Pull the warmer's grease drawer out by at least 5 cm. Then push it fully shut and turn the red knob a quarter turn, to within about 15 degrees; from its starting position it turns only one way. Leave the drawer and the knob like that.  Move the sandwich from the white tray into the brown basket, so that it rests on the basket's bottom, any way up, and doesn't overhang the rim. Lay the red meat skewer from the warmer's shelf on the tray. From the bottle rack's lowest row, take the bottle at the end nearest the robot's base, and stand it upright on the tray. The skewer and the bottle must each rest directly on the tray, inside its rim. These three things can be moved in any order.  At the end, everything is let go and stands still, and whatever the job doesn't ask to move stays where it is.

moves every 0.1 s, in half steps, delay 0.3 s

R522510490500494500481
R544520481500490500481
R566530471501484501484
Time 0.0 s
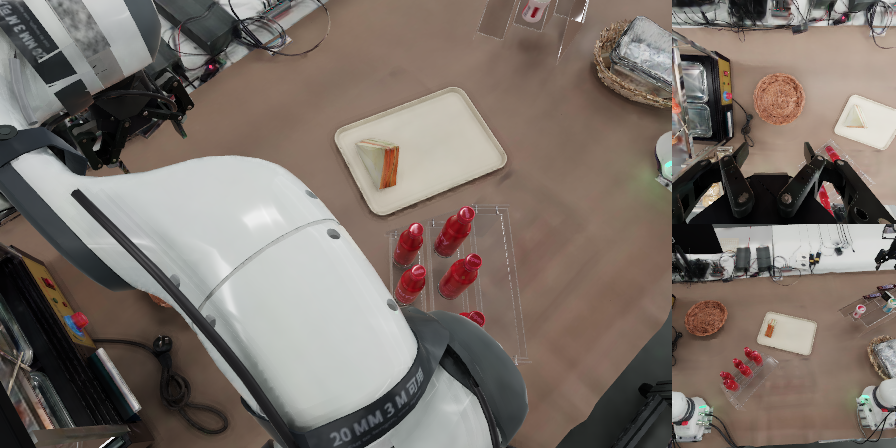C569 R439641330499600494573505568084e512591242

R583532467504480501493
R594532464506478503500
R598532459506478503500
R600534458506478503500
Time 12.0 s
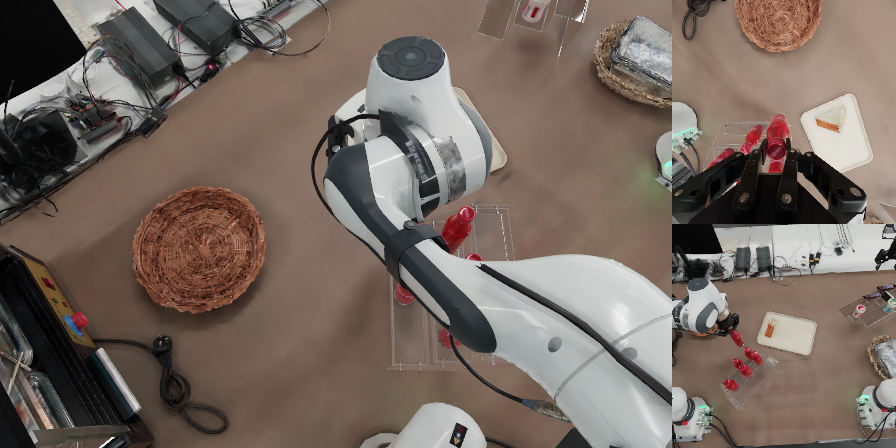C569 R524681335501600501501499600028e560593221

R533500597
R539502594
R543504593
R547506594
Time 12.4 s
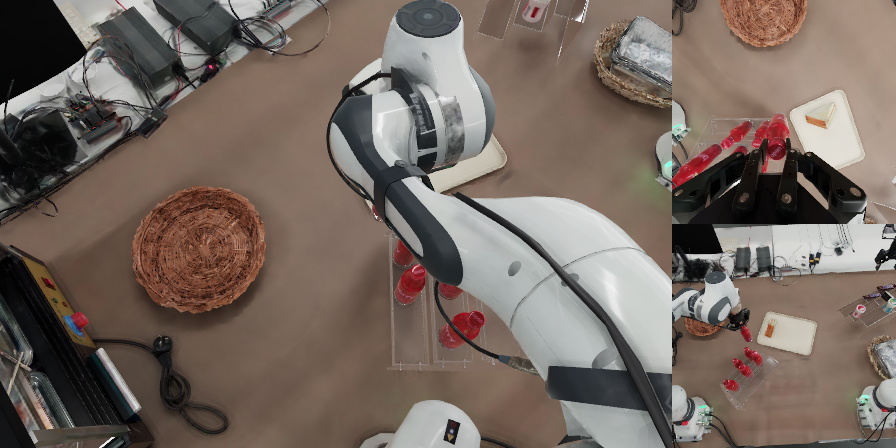C569 R529682348500600500501500600028e550590231

R550508594
R555510595502498491490
R560518595501498490490
R560526589497496492490
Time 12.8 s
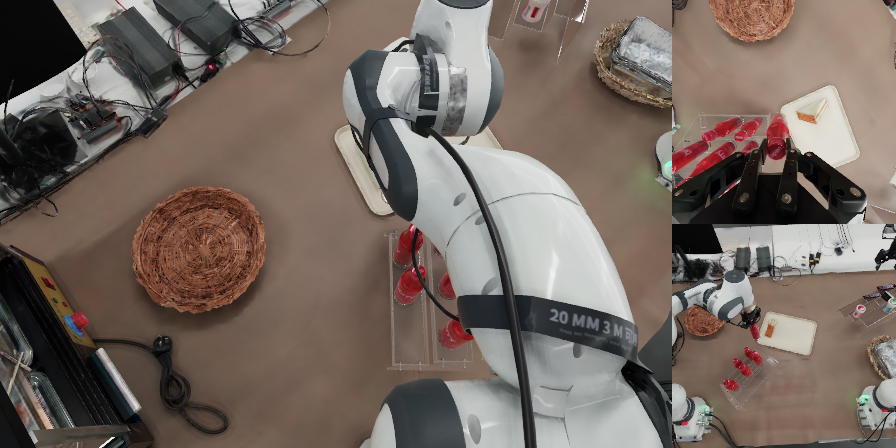C569 R536683359496600500501500600028e534589241

R558530585496496496490
R553528582494496500490
R550526582495498503490
R547522582495498506490
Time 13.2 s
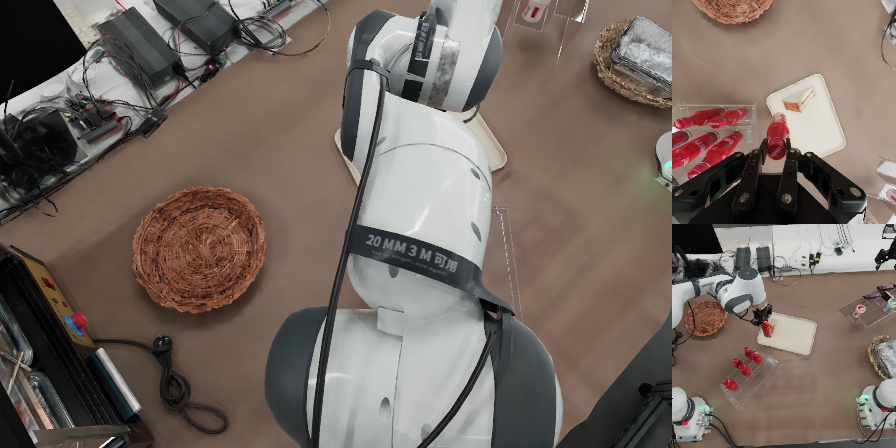C569 R545685371501600503501497600028e515594254

R547522582495496506490
R546522584495496506490
R546524584496496507490
R544530585496496507490
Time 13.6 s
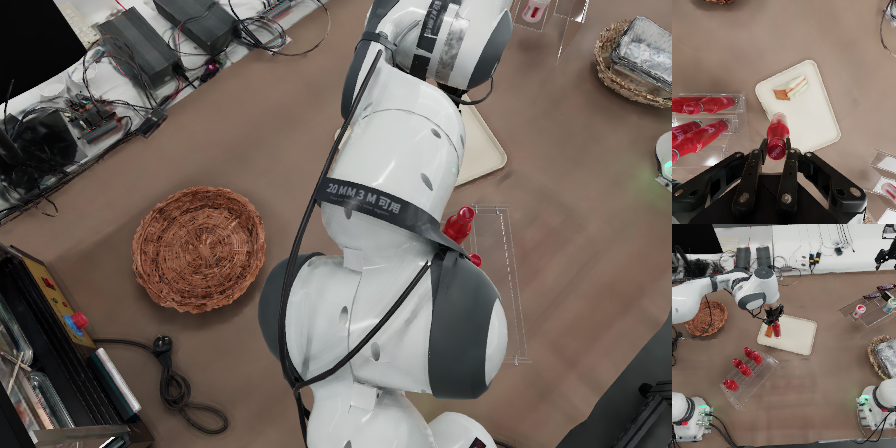C569 R555688382503600502501498600028e512603268

R544538583496498507490
R538552574498498509490
R531564568498496509490
R517554550498496509490
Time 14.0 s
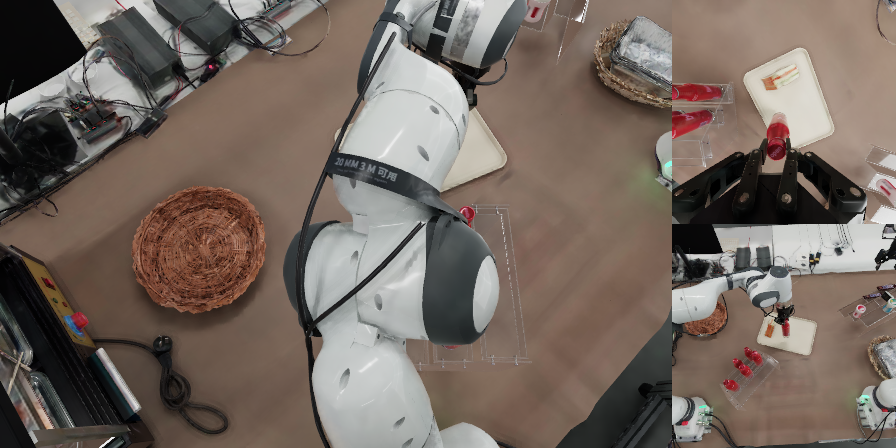C569 R563691393504600501501499600028e515613280

R506554535498496509490
R497548524499498510490
R491544519501498511490
R492538517501498511490
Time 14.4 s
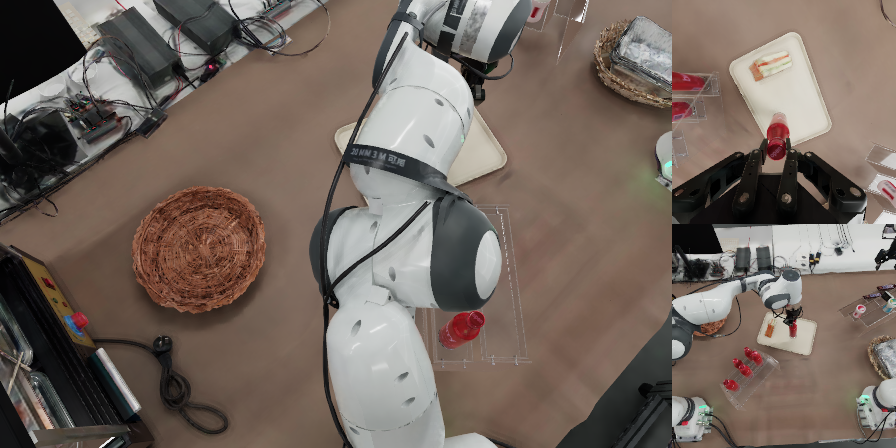C569 R570701401505600500501500600028e520623289

R494534516503498511490
R495530517503498511490
R494526516506498511490
R494524516506498511490
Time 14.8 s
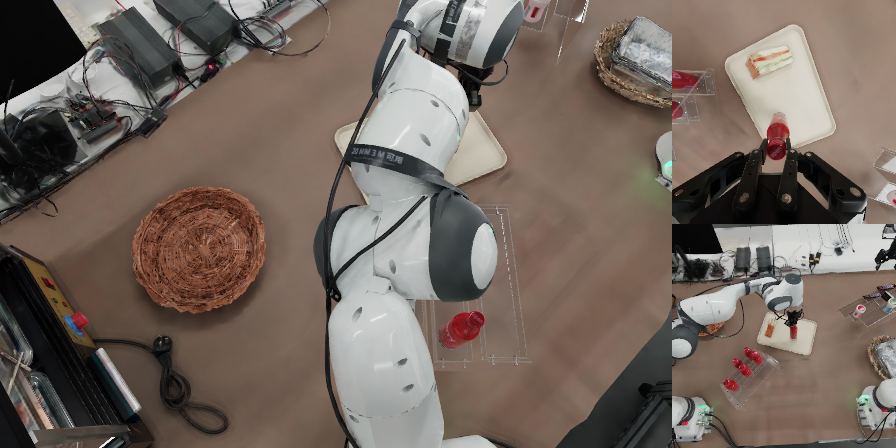C569 R570706402505600498500502600028e521627291

R494524513506500511490
R493524510503500511490
R492524509503500511490
R492518509505500512490
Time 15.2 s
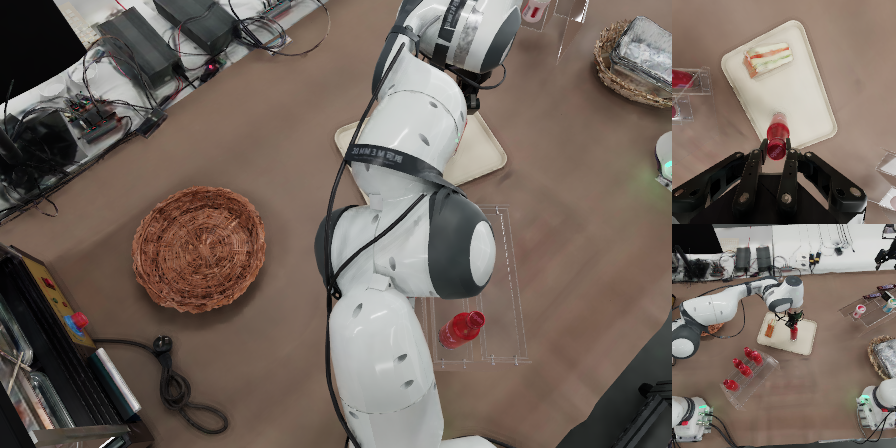C569 R570709403505600498500502600028e521628292

R493514510506500511490
R493508510506500511490
R493506507505500512490
R492506506505500512490
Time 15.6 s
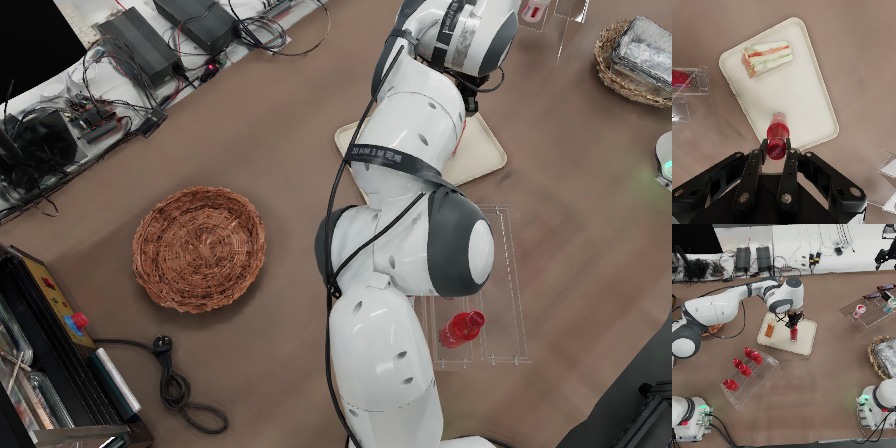C569 R570712403505600497500503600028e521629292

R492506506505500512490
R493504505505500510490
R495500503502500507490
R493498502
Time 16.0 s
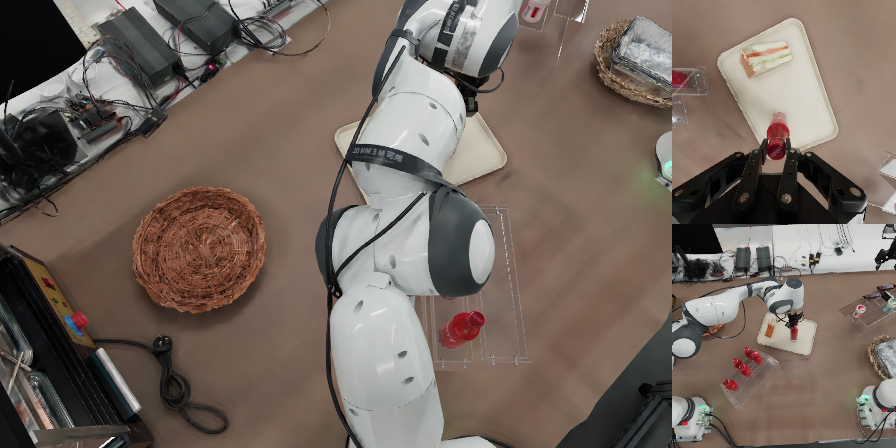C569 R570712403504600498500502600028e521629293

R490498502
R490498502
R492498500
hold
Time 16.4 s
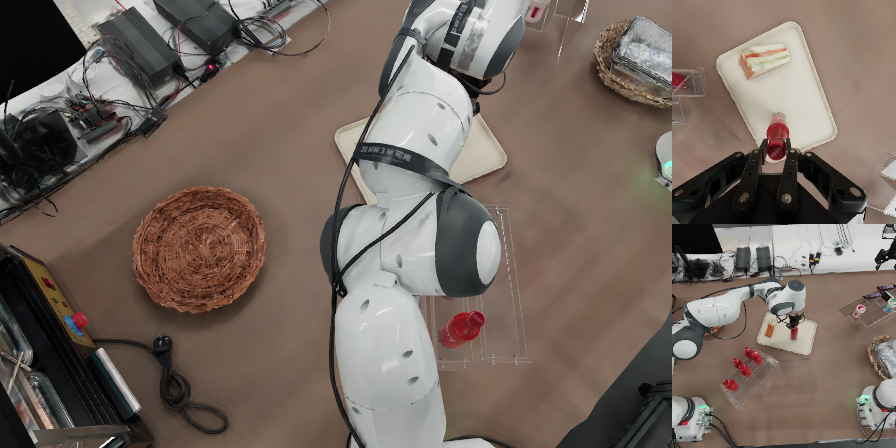C569 R570713404501600500500500600028e523629293

hold
hold
hold
R503498497500500500535
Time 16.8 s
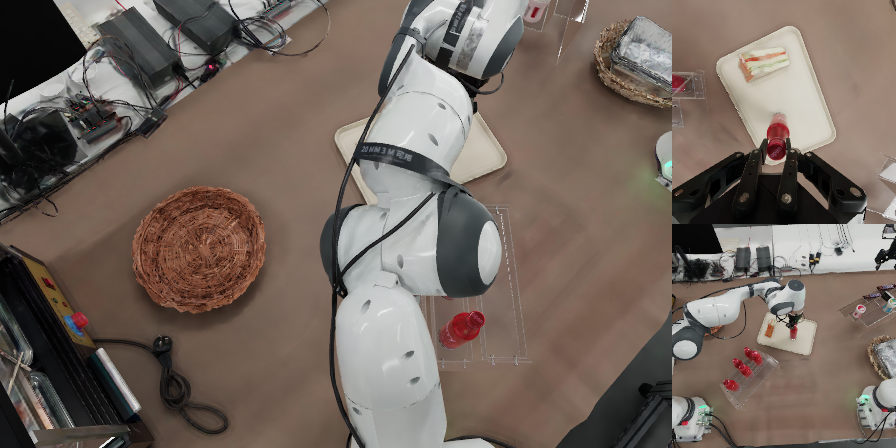C569 R569713404500600500500500600028e523629293

R503498497500500500535
R503498497500500500535
R503500497499500499528
R504504496499500499520
R504506496499500499511
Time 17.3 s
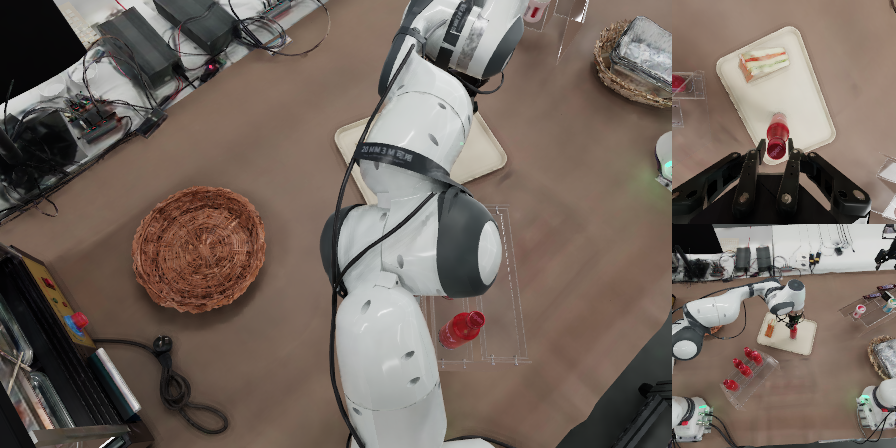C569 R569712404500600500500500600040e523629293

R504506496
R504506496
R504506496
R503506497
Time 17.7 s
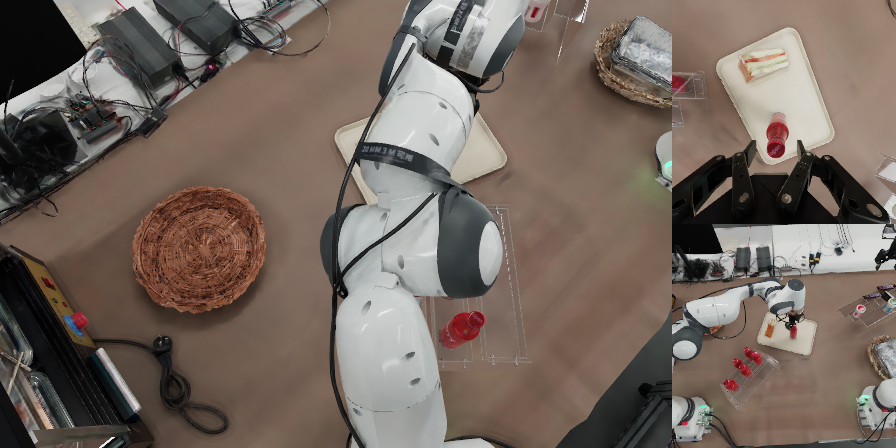C569 R569712404499600500500500600064e523629292

R501504499
hold
hold
hold
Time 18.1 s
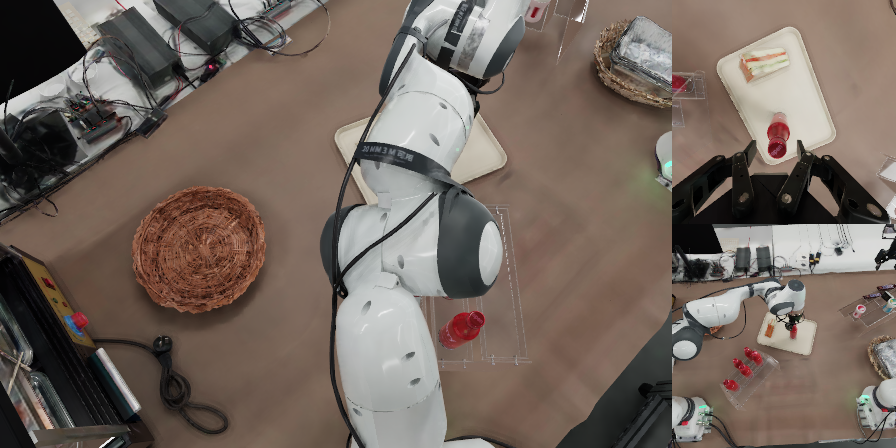C569 R569712404499600500500500600064e523629292

R500470500499500499520
R500438500499500499520
R486424495497512497518
R471420490493526496510
R455444484490540496500
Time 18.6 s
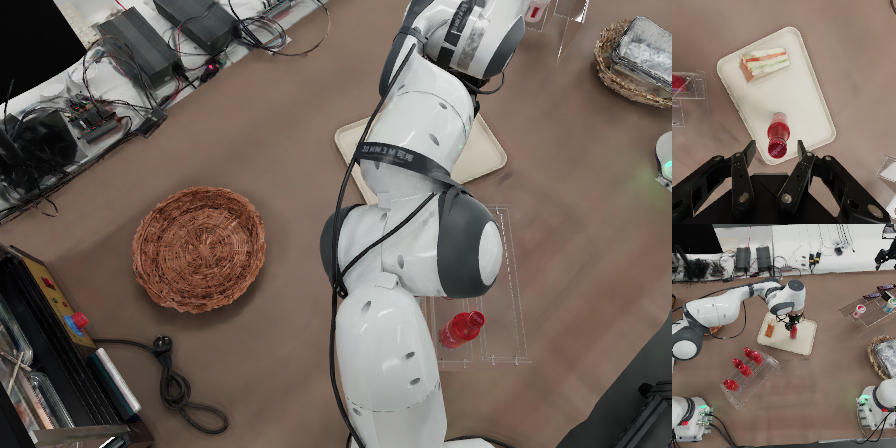C569 R569712404500600500500500600070e523628292

R445472483486548495500
R444494482484552494500
R445506483485554492500
R451510486484556491500
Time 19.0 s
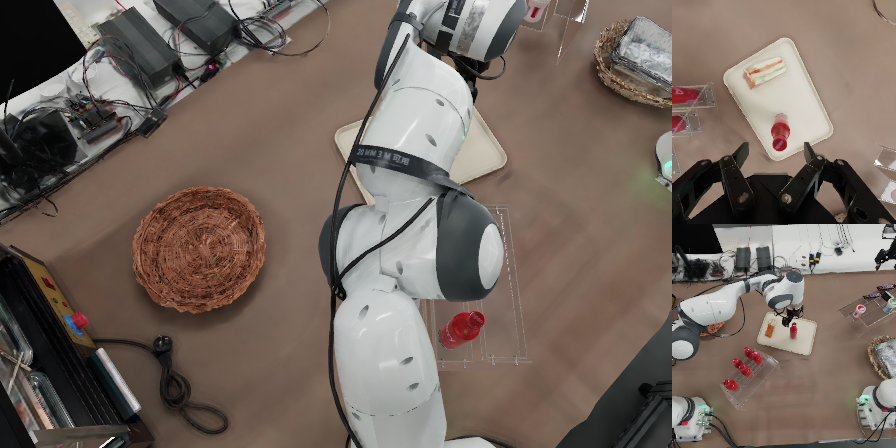C569 R565703403500600498510502599084e522627291

R454512485485556489500
R455512487485556489500
R454512488485556489500
R451516488485556489500
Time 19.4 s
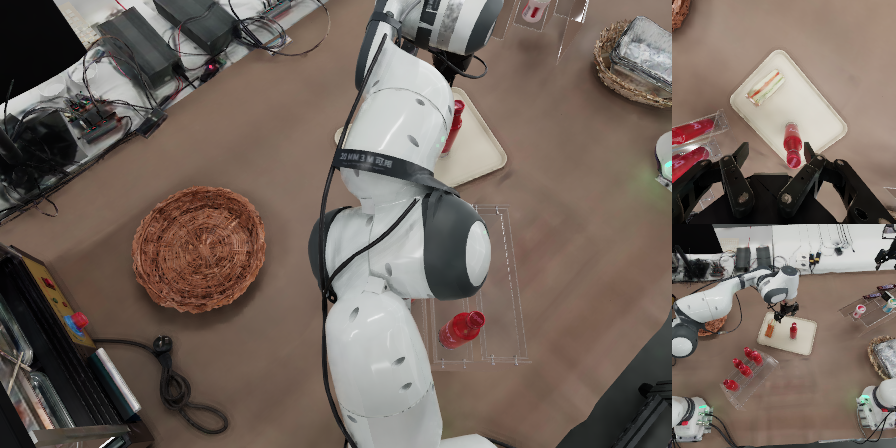C569 R555704400498600491534509593084e519628291

R448522489485554489500
R444532490485554489500
R442542493485554492500
R456534498491542495500
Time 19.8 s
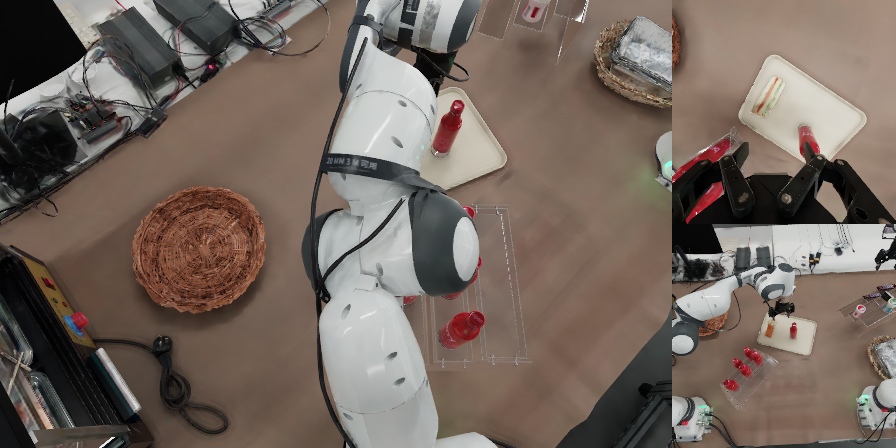C569 R546707397498599483560515579084e516631293

R462534501493536496500
R465530500494532497500
R463526499494532497500
R465524500494528497500
